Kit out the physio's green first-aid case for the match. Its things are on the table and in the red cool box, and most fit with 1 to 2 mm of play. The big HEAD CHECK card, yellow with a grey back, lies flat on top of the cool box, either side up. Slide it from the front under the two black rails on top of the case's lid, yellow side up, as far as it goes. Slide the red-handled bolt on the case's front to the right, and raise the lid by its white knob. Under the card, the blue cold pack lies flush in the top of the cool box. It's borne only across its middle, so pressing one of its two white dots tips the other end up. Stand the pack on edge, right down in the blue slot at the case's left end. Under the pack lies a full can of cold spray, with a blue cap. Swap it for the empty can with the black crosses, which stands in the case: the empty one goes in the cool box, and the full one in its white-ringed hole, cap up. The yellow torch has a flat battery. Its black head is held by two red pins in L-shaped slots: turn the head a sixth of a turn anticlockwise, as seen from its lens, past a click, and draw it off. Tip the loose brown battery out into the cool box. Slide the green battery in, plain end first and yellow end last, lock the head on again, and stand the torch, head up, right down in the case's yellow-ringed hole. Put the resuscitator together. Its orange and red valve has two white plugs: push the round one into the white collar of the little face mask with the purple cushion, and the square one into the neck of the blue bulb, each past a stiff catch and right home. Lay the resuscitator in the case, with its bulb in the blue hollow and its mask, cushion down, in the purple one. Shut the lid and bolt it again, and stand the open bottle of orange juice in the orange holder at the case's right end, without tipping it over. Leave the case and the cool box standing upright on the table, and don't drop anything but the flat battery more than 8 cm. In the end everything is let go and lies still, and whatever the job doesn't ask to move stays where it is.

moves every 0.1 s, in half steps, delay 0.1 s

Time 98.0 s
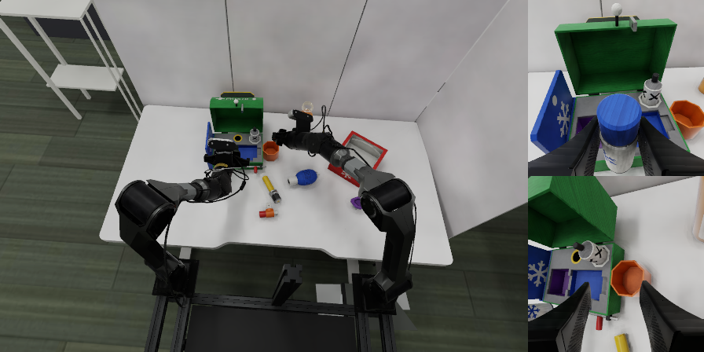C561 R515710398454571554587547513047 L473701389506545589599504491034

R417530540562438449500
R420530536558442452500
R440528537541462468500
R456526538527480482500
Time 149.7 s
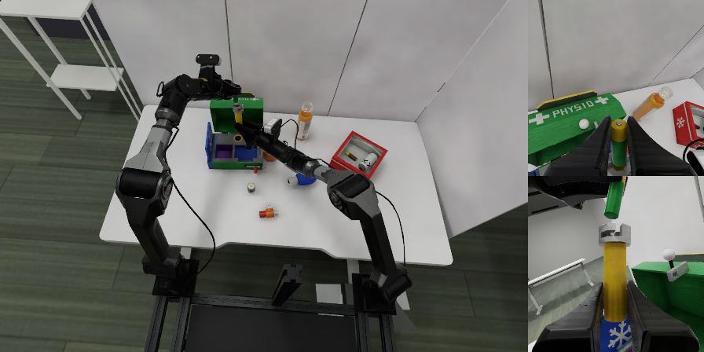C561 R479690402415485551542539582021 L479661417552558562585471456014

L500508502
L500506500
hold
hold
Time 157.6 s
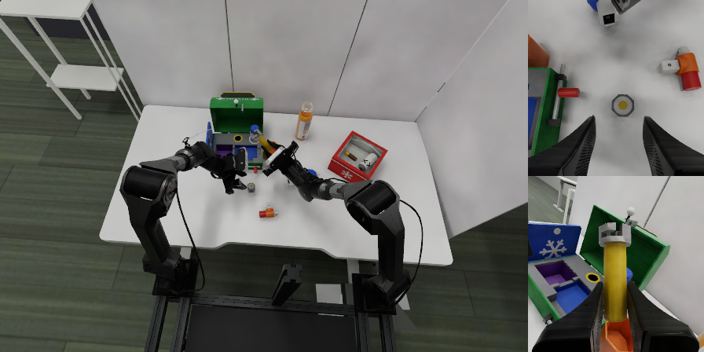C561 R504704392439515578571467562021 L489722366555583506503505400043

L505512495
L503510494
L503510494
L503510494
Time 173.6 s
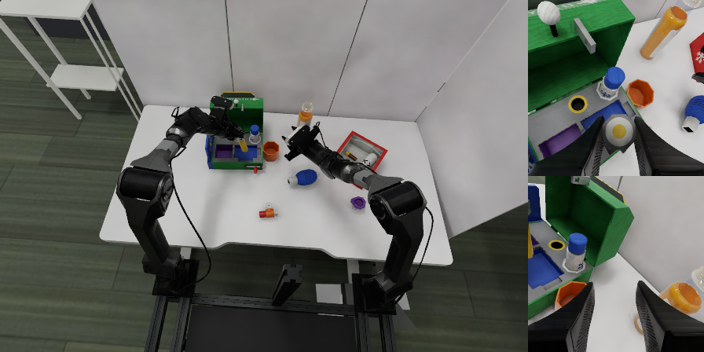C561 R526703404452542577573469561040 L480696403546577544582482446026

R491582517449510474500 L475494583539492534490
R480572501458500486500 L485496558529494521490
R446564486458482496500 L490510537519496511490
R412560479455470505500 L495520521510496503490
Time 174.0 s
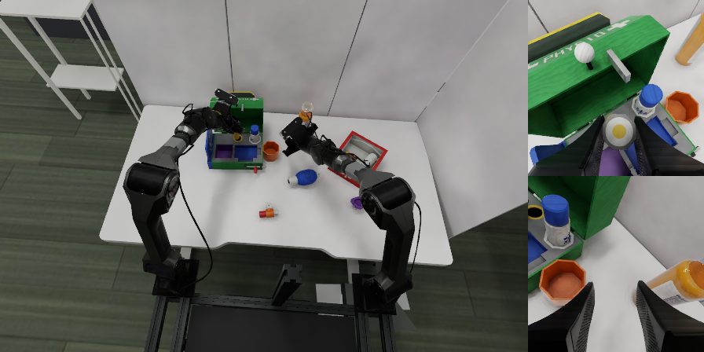C561 R527713407465564568573474563040 L477696413532576557584505446026

R379548470457458514500 L496518516508496501490
R365540459463450521500 L497514510
R369526454472448522500 L499504510
R379514456478450525500 L499500510
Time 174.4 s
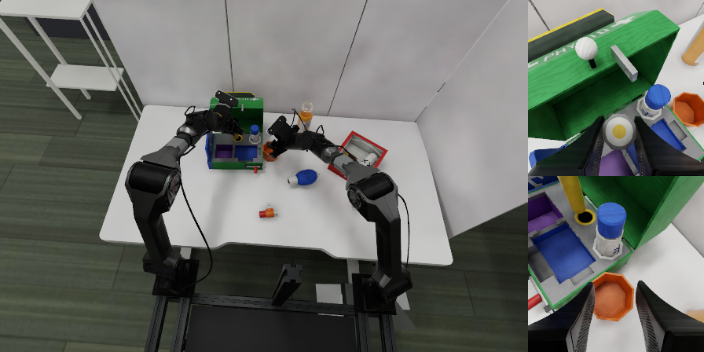C561 R511719404450573548562492578040 L477699414530575559585507447026

R406508464487460522500 L499500510
R428504471491470519500 L499498510
R458506482494482511500 L499500508
R477506489495490505500
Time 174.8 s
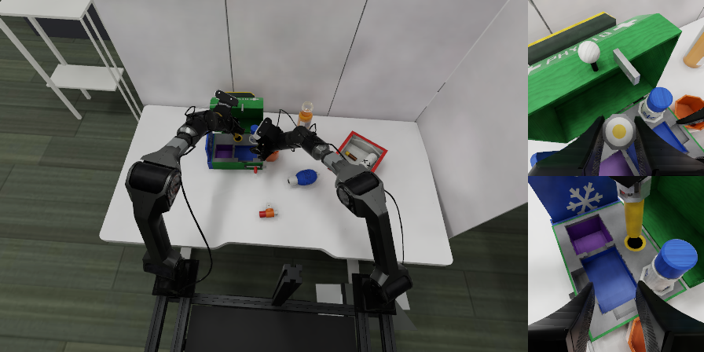C561 R494720399432568528543506590040 L477699415530574560585508448027

R489506492498494502500
R491506493
R493508493
R493508493
R495506495
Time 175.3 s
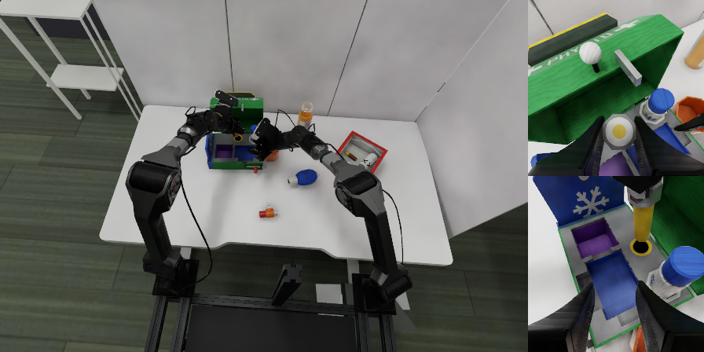C561 R492720398431567526541507591040 L477699415530573561585508448027

R494504497
hold
hold
hold
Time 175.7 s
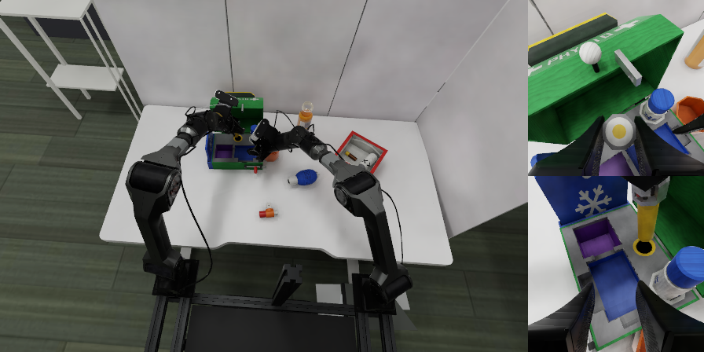C561 R491721398430567525540508591040 L477699415530573561585508448027

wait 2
L498506500500500498490
L498510500499500494490
L498514498499500492490
L498514500501500492490
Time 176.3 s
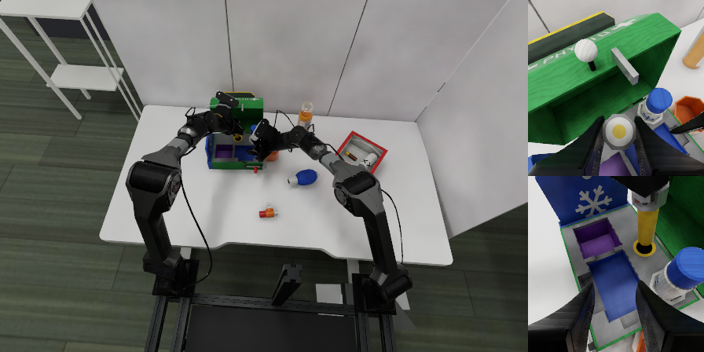C561 R491721398430567525540508591040 L478700415532573560585507448027

L496512501501500494490
L494510501501498494490
L492508501
L492506499
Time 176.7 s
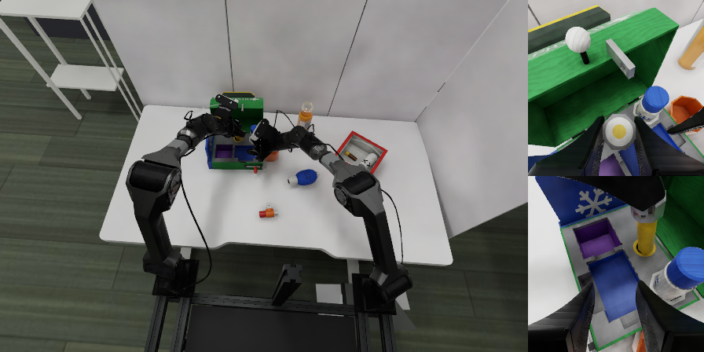C561 R491721398430567525540508591040 L478702414535572560585503447027

L492504499
L492504497
L493504495
L493504493
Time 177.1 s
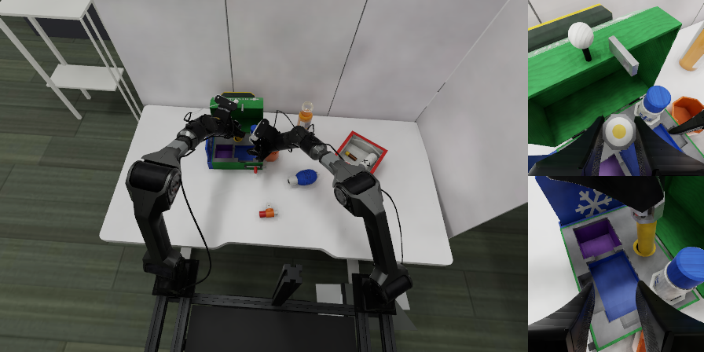C561 R491721398430567525540508591040 L478702414535571561585503448027

L493504493
L495506495
L497508495496502501490
L500508498
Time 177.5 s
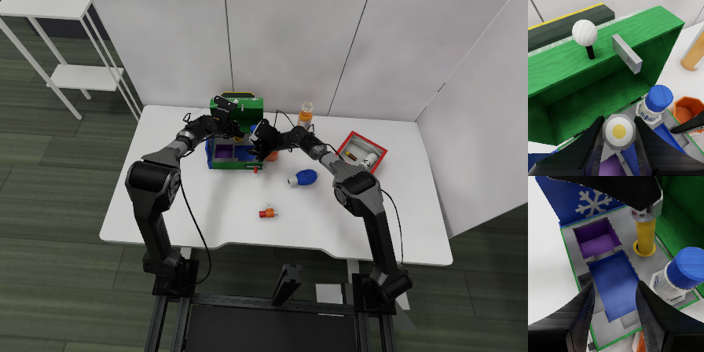C561 R491721398430567525540508591040 L477702414534571562586504448027

L501508496
L501508496
L501508496
L501508496
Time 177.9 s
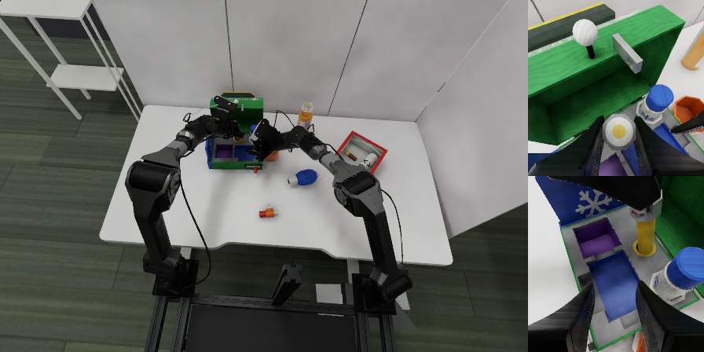C561 R491721398430567525540508591040 L477702414534571562586504448027

L501508496
L501506496
L500506498
L500506498
L498506498
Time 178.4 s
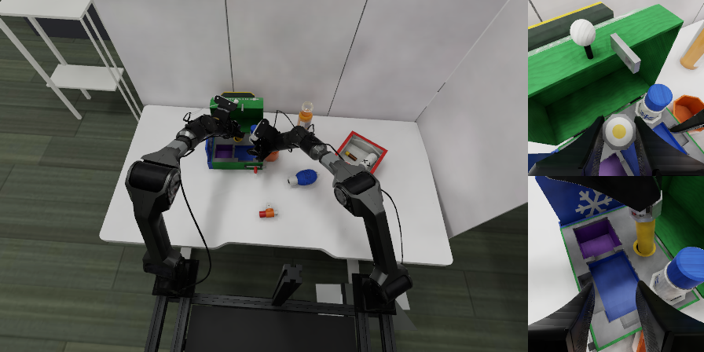C561 R491721398430567525540508591040 L477702414535571561585504448027

L498506498
L498504498
L500504498
L500504498
L500504498
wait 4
L502506502494500501490
L503508507490500502490
L504510511487500504490
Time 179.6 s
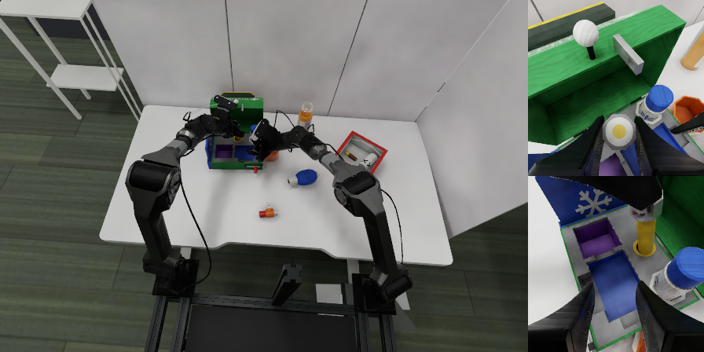C561 R491721398430567525540508591040 L477702415534572561585503448027

L504514513485500506490
L506520513481500507490
L508524511481500507490
L509532507483502506490
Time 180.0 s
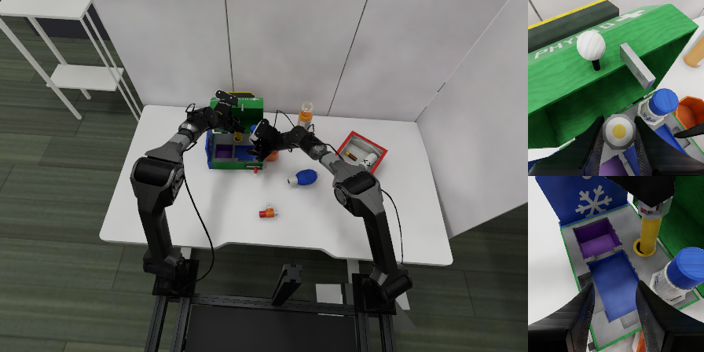C561 R491721398430567525540508591040 L477703417532577555585501448027

L507538505487502506490
L504548503491502505490
L502556500493500503490
L502562500
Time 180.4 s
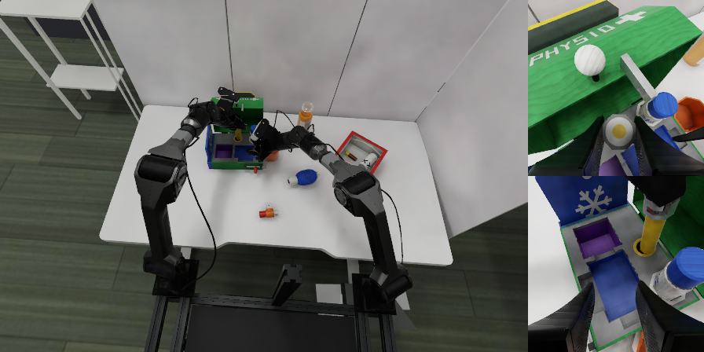C561 R491721398430567525540508591040 L478703418532580551585499448027

L500568500495500503490
L500566500495500503490
L500566498493500505490
L499566496493500505490
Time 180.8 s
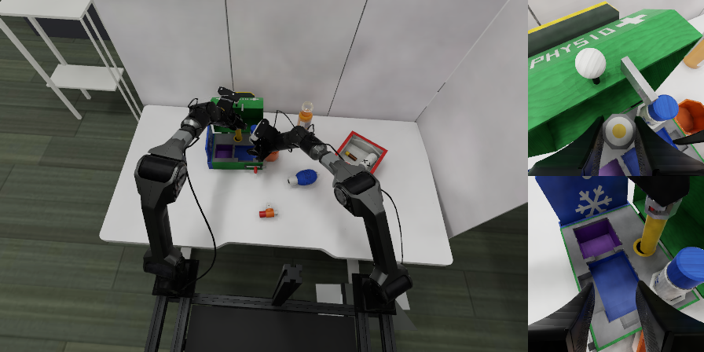C561 R491721398430567525540508591040 L479703419532579552585500448027

L499566494491500505490
L499566494491500505490
L497566491491502505490
L497568491489502504490
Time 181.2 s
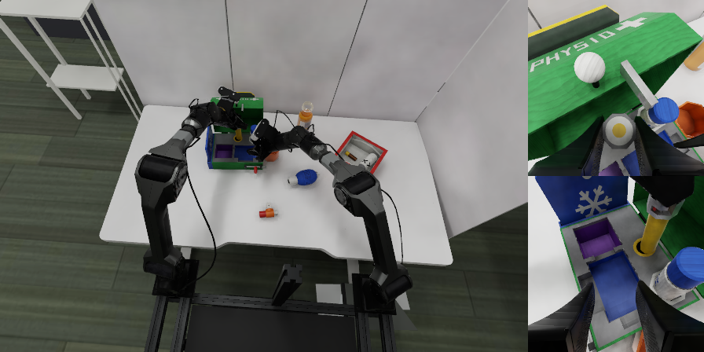C561 R491721398430567525540508591040 L479703420532578553586500448027

L495568491489502506490
L495566491489500506490
L496566489489500506490
L496568489489500504490
L496568489489500506490
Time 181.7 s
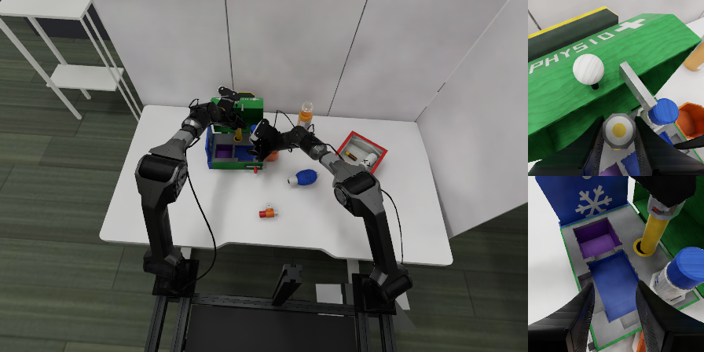C561 R491721398430567525540508591040 L479703420533578554585500448027

L496566489489500506490
L500500500500500500490
hold
L500510500
L498510500
L498502498
L496494497
L492488489506500501490
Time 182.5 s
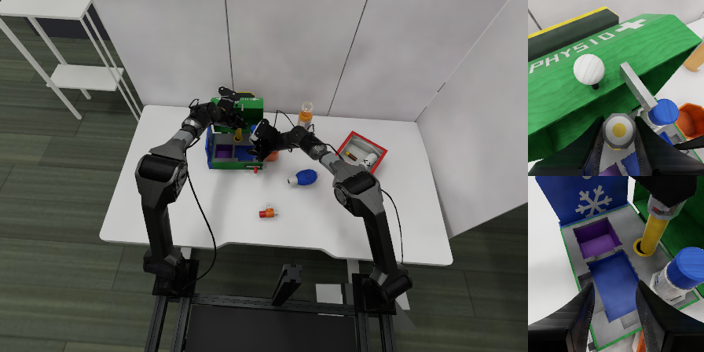C561 R491721398430567525540508591040 L479703420533578554586500448027

L485484482512498498490
L483480481514498498490
L486476486517498496490
L490472488515498496490
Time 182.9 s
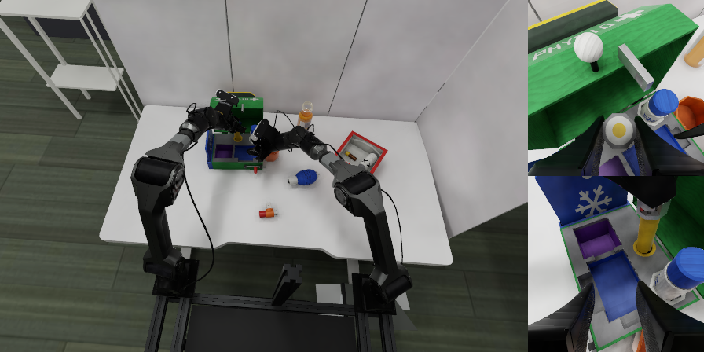C561 R491721398430567525540508591040 L477703417532576556585502448027

L490470486513500496490
L494470489510500498490
L497472495509500497490
L495472503509498497490
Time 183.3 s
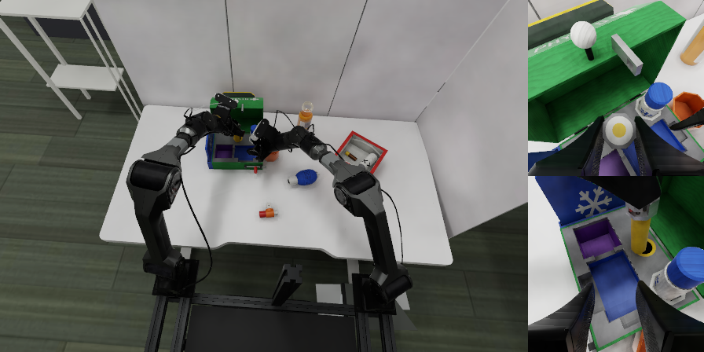C561 R491721398430567525540508591040 L477702414533575558585503447027

L495472507509496497490
L495472507509496497490
L495472507509496497490
L497474508509498497490
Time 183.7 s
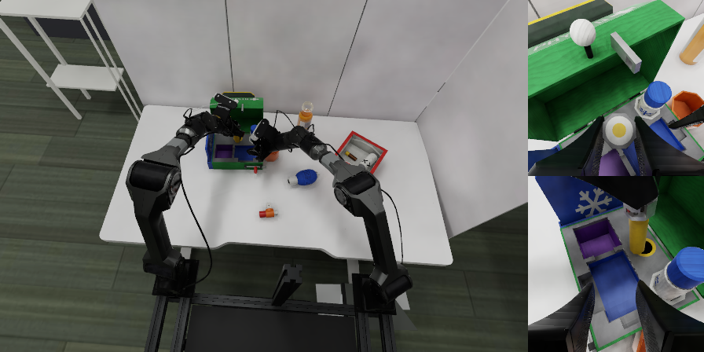C561 R491721398430567525540508591040 L477702414534575558585503447027

L497476508509498497490
L499482508506498499490
L499490506
L499496504
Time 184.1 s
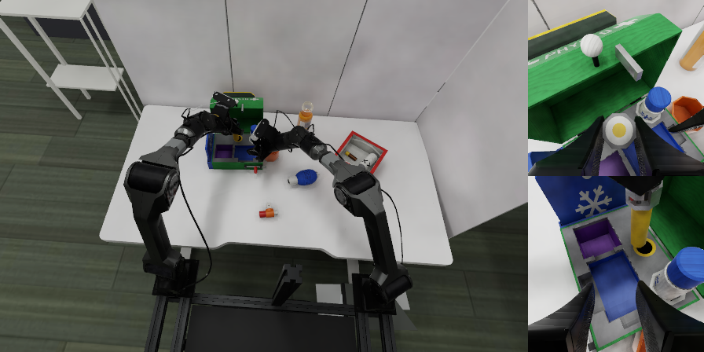C561 R491721398430567525540508591040 L476699414534572560585503448027

hold
hold
hold
hold
hold
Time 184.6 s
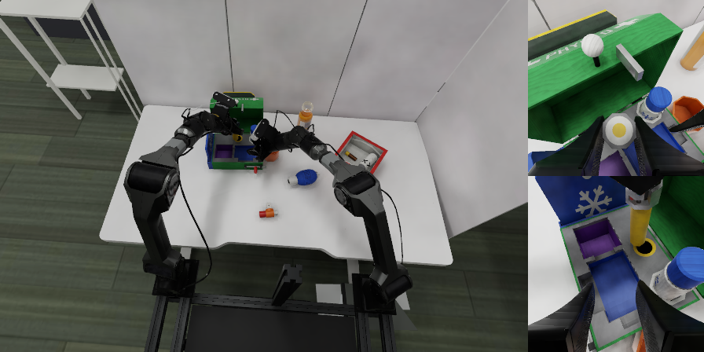C561 R491721398430567525540508591040 L476699414533572560585504448027

hold
hold
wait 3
L500502498505500497490
L500502498509500493490
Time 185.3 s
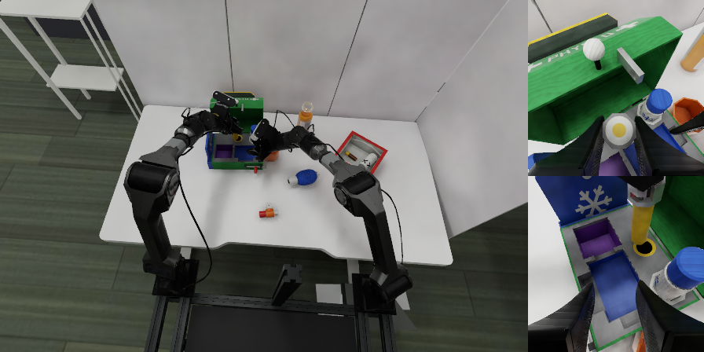C561 R491721398430567525540508591040 L476699415534572561585504448027

L500502498516500490490
L499502496518500487490
L498502498514500490490
L496500497509500495490
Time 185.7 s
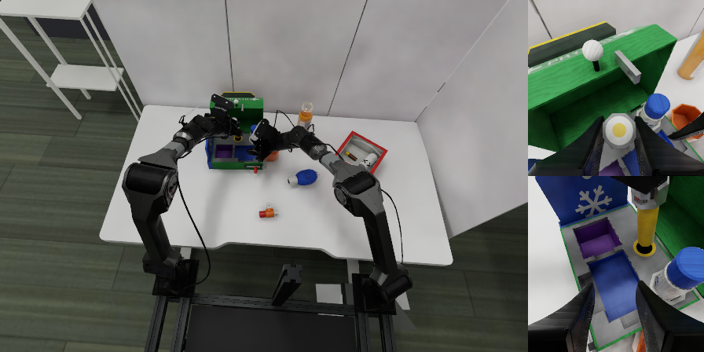C561 R491721398430567525540508591040 L477699415538565566585503448027

L499500496
L499504494
L499504494
L499504492
